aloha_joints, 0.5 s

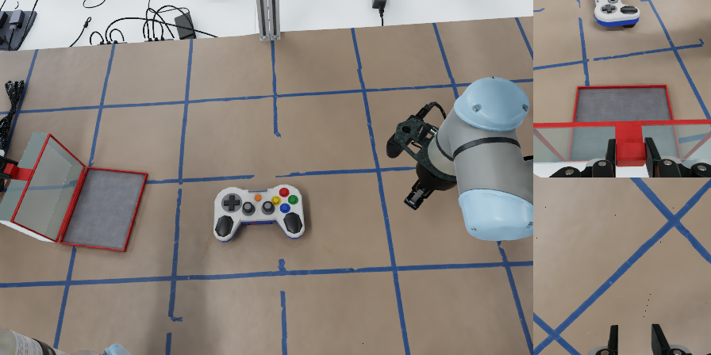R joints 85 -90 125 -125 -91 -51, 435 -282 122, 0 0 -100, 71 -70 0, 30. L joints -46 -114 -85 -107 67 -209, 508 532 195, -12 -66 -74, -99 17 0, 27. Camera 171 -12 823, 42 4 -91, -3 -100 -6
[-0.805, -1.987, -1.488, -1.866, 1.174, -3.646, 0.31, 1.481, -1.571, 2.181, -2.188, -1.585, -0.893, 0.35]

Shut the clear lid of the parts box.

[-0.884, -1.839, -1.652, -1.649, 1.234, -3.784, 0.00, 1.481, -1.571, 2.181, -2.188, -1.585, -0.893, 0.35]
